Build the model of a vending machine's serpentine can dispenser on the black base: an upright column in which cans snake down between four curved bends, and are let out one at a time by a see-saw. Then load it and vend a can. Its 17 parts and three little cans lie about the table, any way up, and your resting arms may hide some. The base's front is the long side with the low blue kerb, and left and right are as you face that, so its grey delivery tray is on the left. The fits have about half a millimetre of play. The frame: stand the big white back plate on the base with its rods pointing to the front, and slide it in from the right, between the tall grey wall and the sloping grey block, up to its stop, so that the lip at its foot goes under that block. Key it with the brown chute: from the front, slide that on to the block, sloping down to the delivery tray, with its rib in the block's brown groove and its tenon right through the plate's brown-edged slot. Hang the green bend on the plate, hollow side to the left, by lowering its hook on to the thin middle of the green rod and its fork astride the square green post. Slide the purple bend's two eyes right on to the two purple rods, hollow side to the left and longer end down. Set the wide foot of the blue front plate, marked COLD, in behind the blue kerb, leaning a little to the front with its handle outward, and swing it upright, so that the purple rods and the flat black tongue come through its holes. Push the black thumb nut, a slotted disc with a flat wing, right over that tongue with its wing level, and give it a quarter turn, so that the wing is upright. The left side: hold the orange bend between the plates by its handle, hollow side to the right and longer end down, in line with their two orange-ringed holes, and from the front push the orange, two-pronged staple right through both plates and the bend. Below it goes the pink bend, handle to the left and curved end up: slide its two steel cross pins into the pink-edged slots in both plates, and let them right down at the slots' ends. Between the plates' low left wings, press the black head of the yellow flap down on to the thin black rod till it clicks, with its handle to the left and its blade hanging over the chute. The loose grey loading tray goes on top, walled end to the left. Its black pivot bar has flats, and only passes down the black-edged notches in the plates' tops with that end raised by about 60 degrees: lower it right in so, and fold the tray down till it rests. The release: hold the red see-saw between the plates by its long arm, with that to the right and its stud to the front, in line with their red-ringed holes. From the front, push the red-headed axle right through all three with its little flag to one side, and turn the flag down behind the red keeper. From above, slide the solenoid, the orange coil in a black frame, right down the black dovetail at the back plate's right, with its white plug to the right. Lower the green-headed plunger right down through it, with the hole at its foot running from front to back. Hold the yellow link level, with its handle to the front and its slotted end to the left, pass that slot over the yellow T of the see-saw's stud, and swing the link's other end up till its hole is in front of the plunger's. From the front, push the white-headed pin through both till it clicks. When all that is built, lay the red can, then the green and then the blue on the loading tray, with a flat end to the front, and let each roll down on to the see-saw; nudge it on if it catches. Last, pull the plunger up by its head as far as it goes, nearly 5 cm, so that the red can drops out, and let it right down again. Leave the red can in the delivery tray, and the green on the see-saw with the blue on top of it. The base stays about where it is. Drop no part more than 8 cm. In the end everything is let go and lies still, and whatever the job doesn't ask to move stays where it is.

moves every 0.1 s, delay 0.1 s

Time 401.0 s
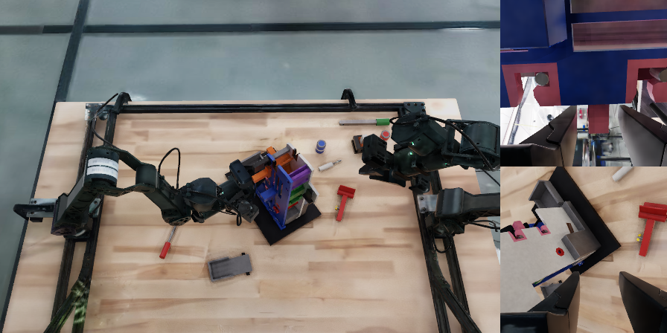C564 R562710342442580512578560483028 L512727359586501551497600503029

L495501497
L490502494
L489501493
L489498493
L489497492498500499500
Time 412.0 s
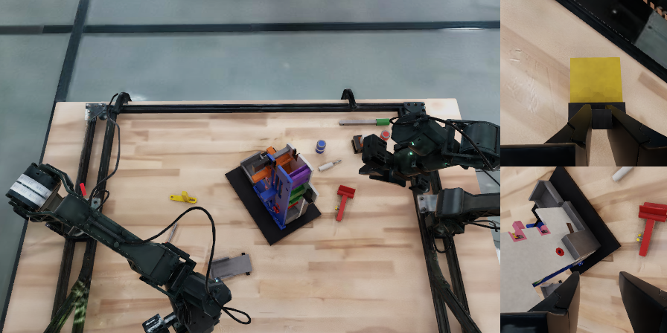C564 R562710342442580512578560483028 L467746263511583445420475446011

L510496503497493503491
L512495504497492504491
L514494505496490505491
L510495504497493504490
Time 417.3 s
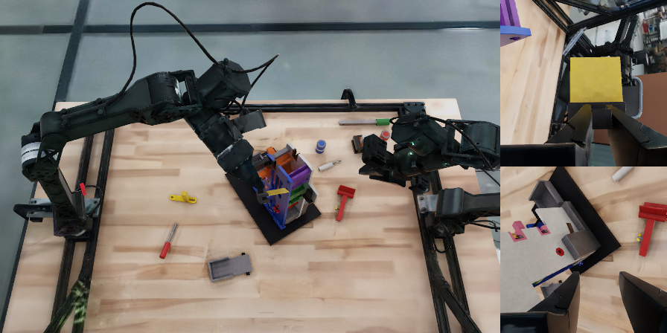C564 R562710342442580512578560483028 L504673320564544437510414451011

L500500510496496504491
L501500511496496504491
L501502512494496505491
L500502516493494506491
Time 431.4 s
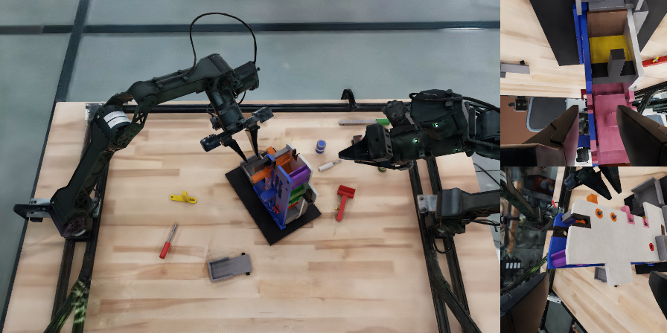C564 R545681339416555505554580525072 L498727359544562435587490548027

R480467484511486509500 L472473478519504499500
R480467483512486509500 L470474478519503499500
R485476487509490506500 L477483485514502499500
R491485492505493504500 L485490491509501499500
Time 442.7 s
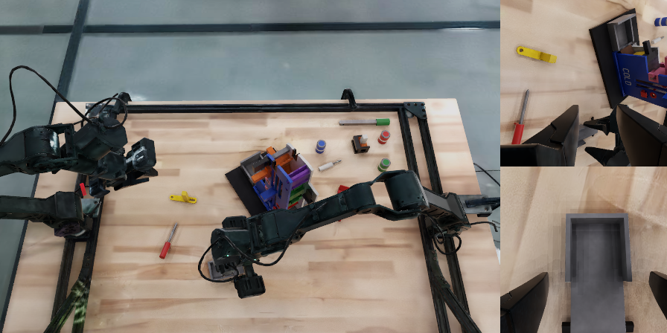C564 R484756307460591488478503597072 L445710343559579516578439513027

R497504500
R498504500
R498504500
R497504499
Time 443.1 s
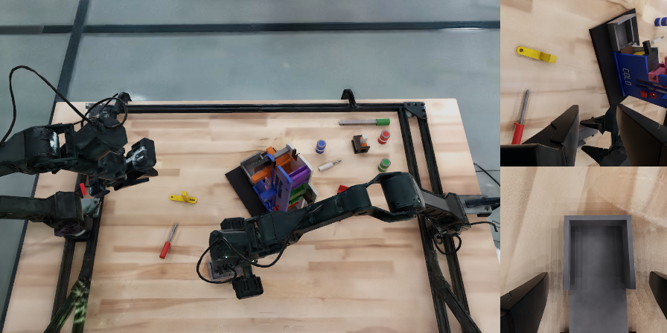C564 R483758307460591488478503597072 L445710343559579516578439513027

R497504499
R497505499
R498503499
R499501500500500500460
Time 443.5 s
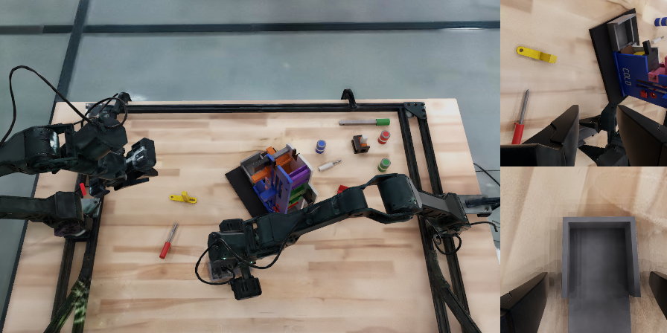C564 R482760306460591488477503597072 L445710343559579516578439513027

R500500501500500500460
R500500501500500500460
R500500500500500500460
R500500500500500500460
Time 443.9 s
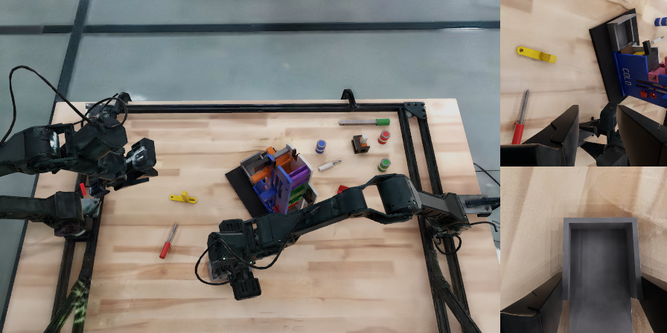C564 R482760306460591488477503597050 L445710343559579516578439513027

R500500500500500500460
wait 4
R500497500 L504496498501502499508
R500494500 L509493496501504499508
R500492500 L511490494500504499506
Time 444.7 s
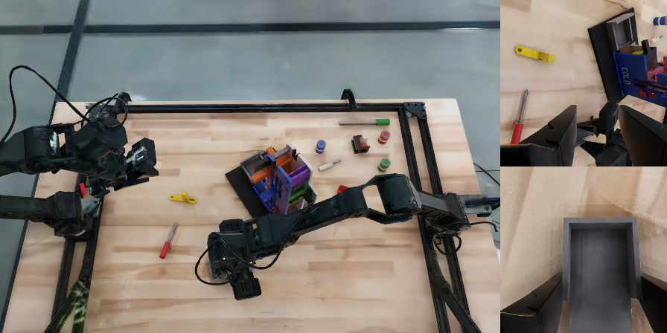C564 R482760306460591488477503597050 L445709343560579515578438512032

R499492500 L511490495500505499500
R500492500 L511490495500505498500
R499492500 L511491495500505498500
R499482501501504501490 L522482488501509497500
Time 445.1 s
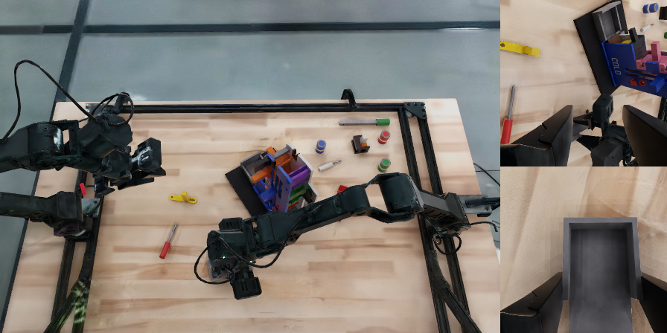C564 R482757306460591488477503597050 L450706341562577512577437506035

R500472502502508501490 L533472482501515496500
R500477502501508502490 L528477484501513496500
R500488502501506502490 L517487490500507497500
R500495502501505502490 L511492492500504499500
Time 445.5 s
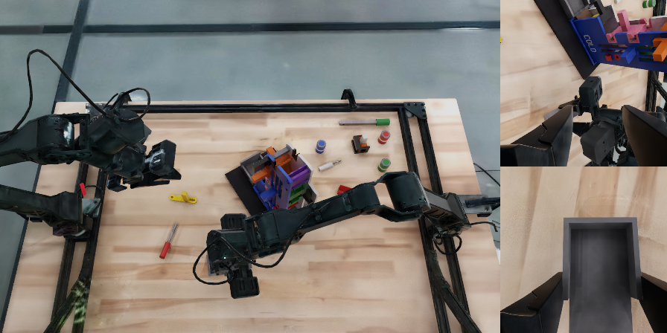C564 R482749307458590494486500599050 L460697335567574502574433494035

R499494502501506502490 L511492493500505499500
R500494502501506502490 L511491493501505498500
R500494503501505502490 L511492493501505498500
R500494502501505502490 L511492492500505498500
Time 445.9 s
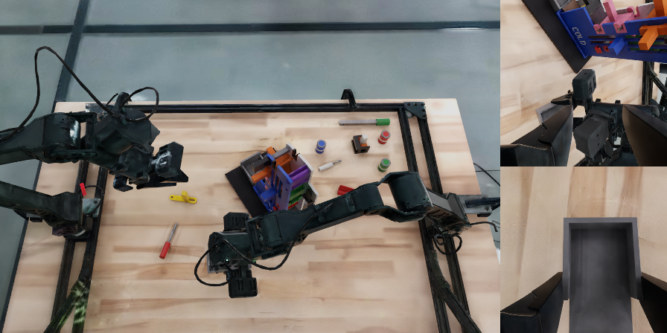C564 R482747308455589498493498600050 L464694332568573498572432489035

R499495501501504501490 L508495495500503499500
R500495501501504501490 L508495494500504499500
R500494501500504502490 L509493493500504499500
R500495502500505502490 L511493492500505498500
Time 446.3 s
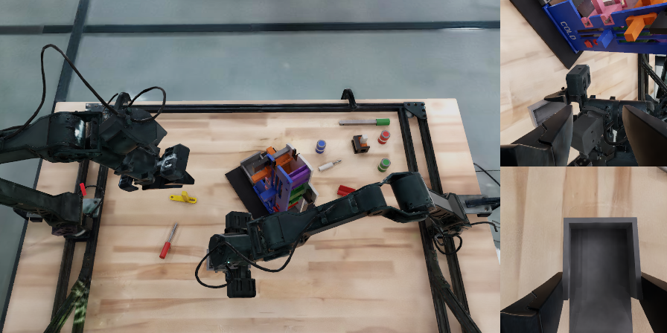C564 R483745308454589502498497600050 L468692330569572495571431485035

R500494502501505502490 L511492491501505498500
R500493502501506502490 L511492491501505498500
R500494501500505502490 L510492491500505498500
R500494501500505502490 L510493492500505499500
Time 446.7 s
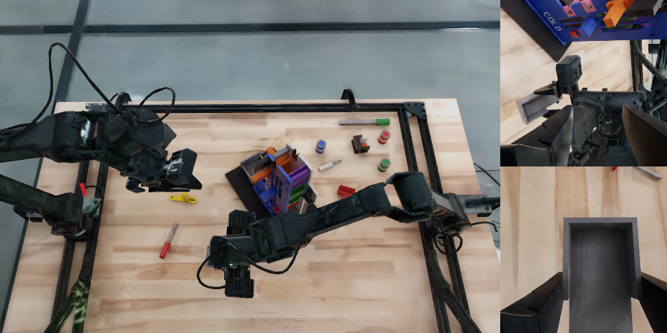C564 R483743309451587507506496600050 L472689326571570491568429480035

R501495501501504502490 L508495494500503499500
R500494502501504502490 L508495494500503498500
R500493502500505503490 L509495492500504499500
R500491502500506504490 L510493491501505499500
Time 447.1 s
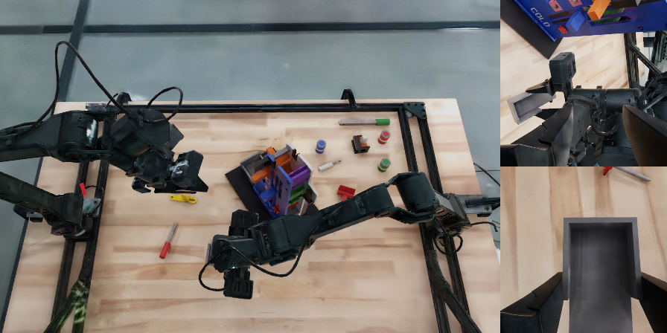C564 R483741309450586510512495599050 L476687324571569488566428477035

R501491502501507503490 L510493490501505498500
R501491502501507503490 L510493490500505498500
R501493502500506503490 L509494492500504498500
R501491503500507504490 L510499493500503499500
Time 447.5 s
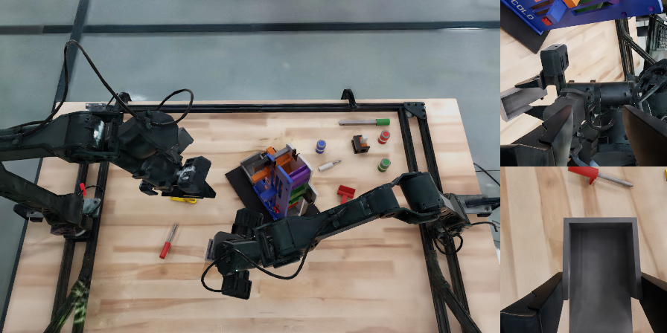C564 R483738310447583516521495598050 L479684320572567483562427473035

R502487504500510506490 L511505494
R502484503500511507490 L513506494500502499500
R501489502500507504490 L508504496
R502490502500507504490 L503502498
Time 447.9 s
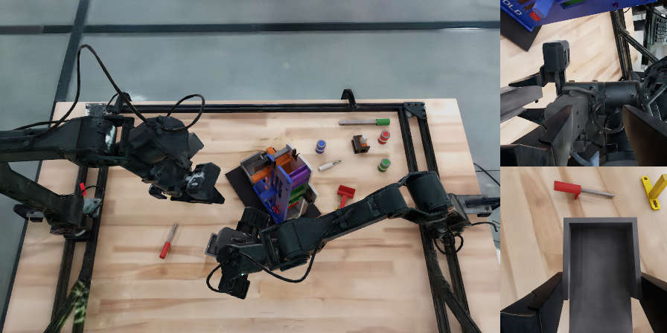C564 R484733311443579523533497594050 L484685318572567481561426471035

R502487503500509506490
R503485504500510507490
R502489503500507505490
R502489502500507505490
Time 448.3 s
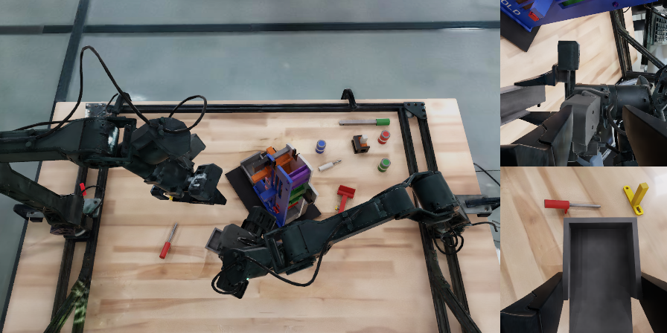C564 R485729311441575529543499590050 L484686318572567481561426471035

R503487503499508507490
R504485503499509508490
R502489502500507506490
R503489502500507505490
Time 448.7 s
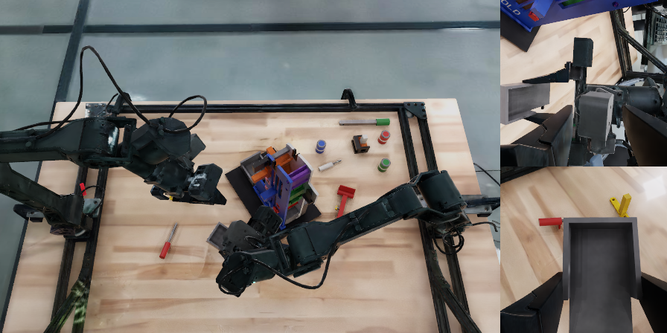C564 R486724312438570536552503585050 L484686318572567481561426471035

R504486502499508507490
R505484503499508508490
R503488503499507506490
R503489502499506506490
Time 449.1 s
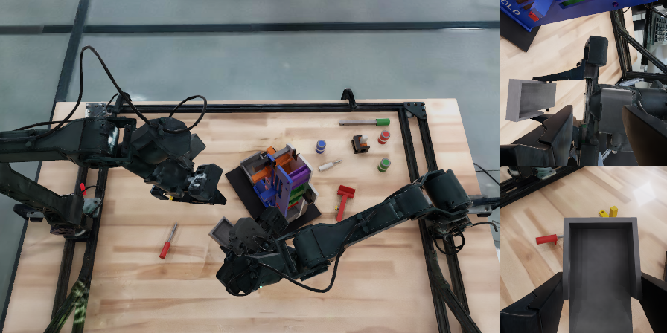C564 R487719313436564542560509579050 L484686318572567481561426471035

R504487502499507507490
R506485503499508508490
R504487502499507507490
R505488502499506507490
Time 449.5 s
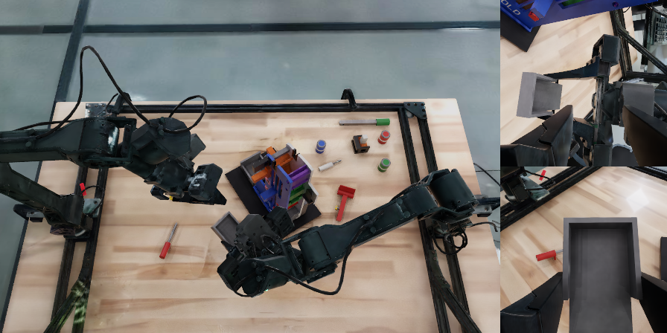C564 R489715314434559547566516573050 L484686318572567481561426471035

R505487502499506508490
R505487502499507508490
R504488502499507507490
R505489502498505507490
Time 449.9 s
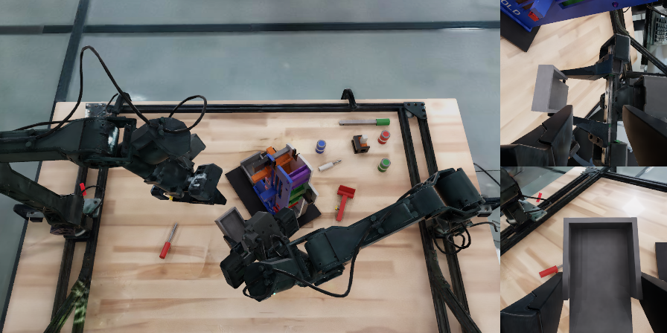C564 R491710314433552553571523567050 L484686318572567481560426471035

R505490502499504506490
R504491500499504505490
R503492501499504505490
R503492501499503505490
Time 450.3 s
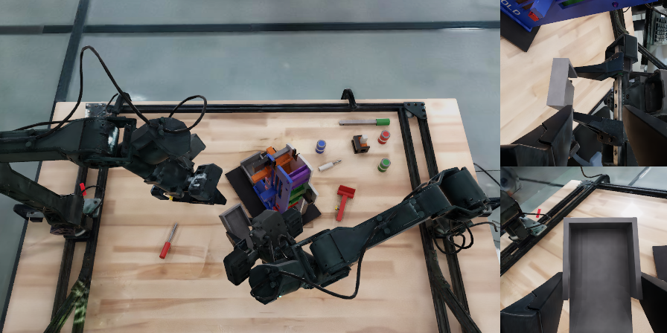C564 R492707315432548556573530562050 L484686318572567481560426471035

R503493501499503504490
R503493501499503504490
R502495500499502503490
R502496501500502502490
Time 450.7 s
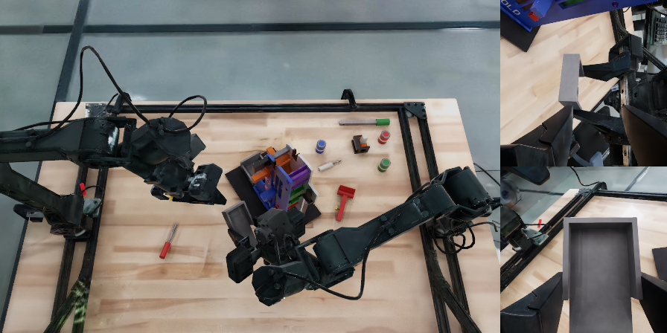C564 R493704315432545558573535559050 L484686318572567481560426471035

R502496501500502502490
R502495501499502503490
R502495500499502503490
R502495500499502503490
